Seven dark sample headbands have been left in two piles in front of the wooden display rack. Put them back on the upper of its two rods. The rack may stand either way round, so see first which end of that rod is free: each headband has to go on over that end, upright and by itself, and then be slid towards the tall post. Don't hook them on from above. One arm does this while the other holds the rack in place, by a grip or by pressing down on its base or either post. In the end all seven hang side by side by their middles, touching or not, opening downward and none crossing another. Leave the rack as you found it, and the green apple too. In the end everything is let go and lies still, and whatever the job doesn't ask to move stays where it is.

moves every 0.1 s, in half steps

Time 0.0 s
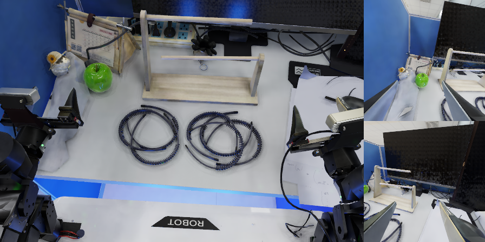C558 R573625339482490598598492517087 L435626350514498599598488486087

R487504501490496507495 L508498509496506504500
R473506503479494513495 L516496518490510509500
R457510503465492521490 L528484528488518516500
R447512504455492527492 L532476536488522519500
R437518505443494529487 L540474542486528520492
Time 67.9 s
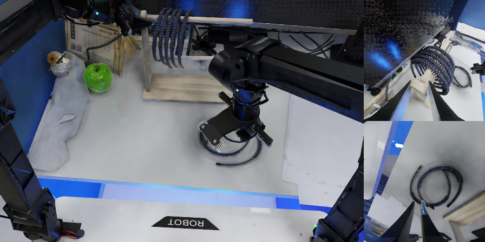C558 R539658334507599490449512585013 L484621397580550533544488411033

R503498492
R502498496
hold
hold
hold
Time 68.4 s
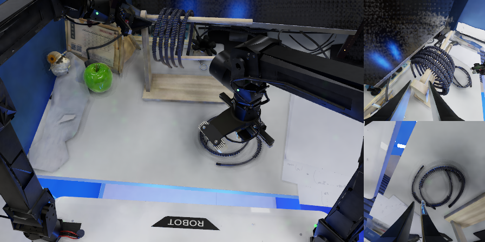C558 R539657334507599488449514585013 L484621397580550533544488411033

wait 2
R499518499
R499534496497500497500
R499552496
R497556497499502496500
R499552499
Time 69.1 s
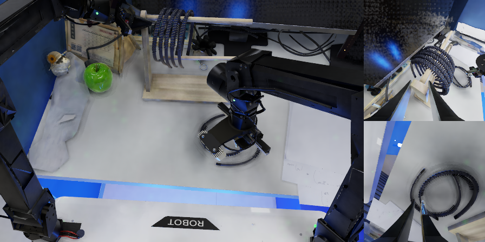C558 R539667332509598485449517584013 L484621397580550533544488411033

R499546499
R503528500
R501516501
R500506503
R501504501
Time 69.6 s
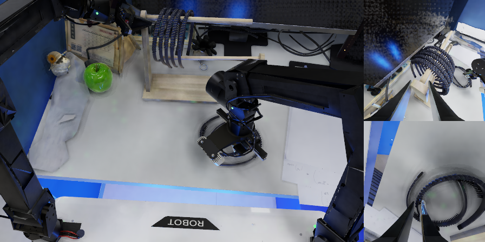C558 R539671332509599486449517585013 L484621397580550533544488411033

R503504500501500499487
R501504501501500499487
R501502501501500499494
R503502500501500499494
R503486500501500499494
R503468500
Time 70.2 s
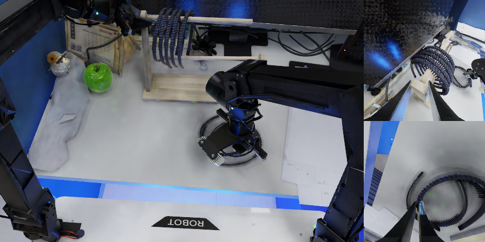C558 R539671332509599486449517584006 L484621397580550533544488411033

R506444495
R509430489
R512430484
R514434482
R512450487
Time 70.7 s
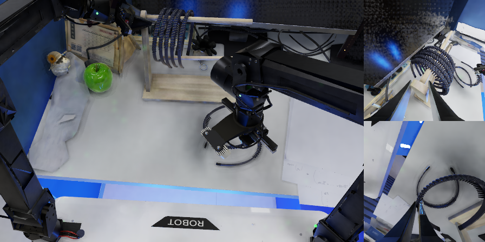C558 R541657330509599487449516585006 L484621397580550533544488411033

R510462491
R506480495
R503490497
R501494499
R501494501
R500494500
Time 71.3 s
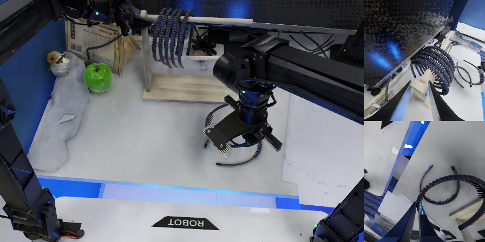C558 R542654329510599486449517584006 L484621397580550533544488411033

R500494500
R500496500
hold
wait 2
R501492504504514507494
R502486511506526516494
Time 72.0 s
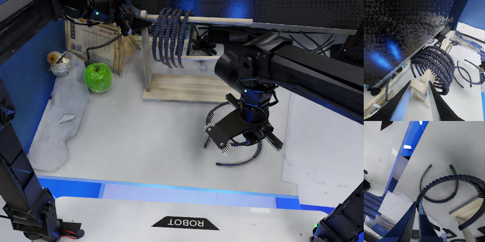C558 R542652329507599488453514587006 L484621397580550533544488411033

R502474523512550532494
R500466530515566543494
R498454537515580556494
R496448541515584565494
R495442548512584573494
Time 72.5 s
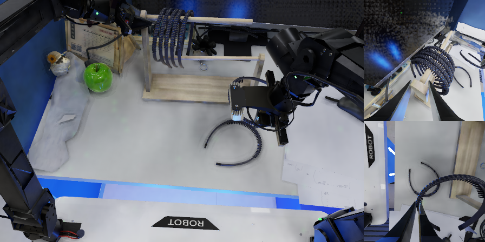C558 R545643336473596504500496600006 L484621397580550533544488411033

R496438552511580579494
R496432555508574587494
R497426559509568591494
R497422559508554590494
R500420559507540585494
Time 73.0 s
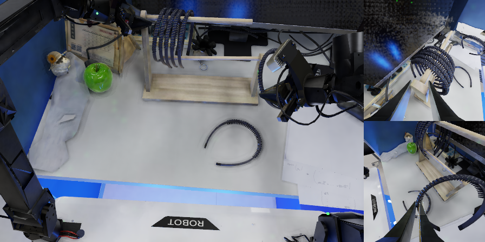C558 R547628348431559542559513580006 L484621397580550533544488411033

R500422554506526578494
R503424548507516571494
R504420550507504561494
R507418553507496556494
R507426553506492546494
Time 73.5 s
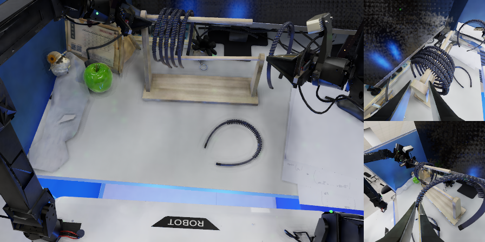C558 R549613361416520551554542573006 L484621397580550533544488411033

R507434547506492537494
R508442551505492530494
R508446557507492526494
R504458577506492519494
R499468589507490510494
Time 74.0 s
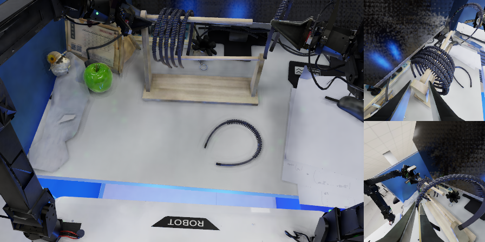C558 R550604374412502547541552575006 L484621397580550533544488411033

R474496561507482505494
R448520520508472500494
R441538491507478499494
R451546485507492499494
R457552485510500499494
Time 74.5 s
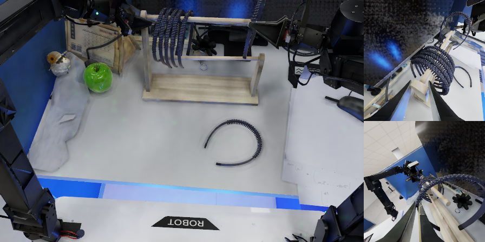C558 R540609380406500534529553580006 L484621397580550533544488411033

R458552489510502499494
R449548492519496497494
R442544495524490494494
R426536502530488492494
R415526507533490492494
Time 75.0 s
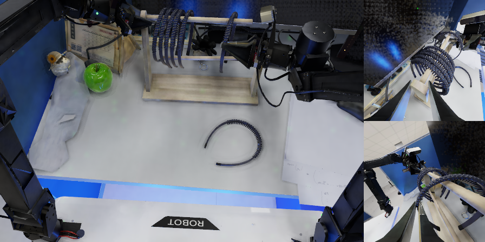C558 R524623377404501527525543587006 L484621397580550533544488411033

R407514510534492493494
R404510513530496495494
R423508513526500496494
R441508512523502496494
R464510514520502495494
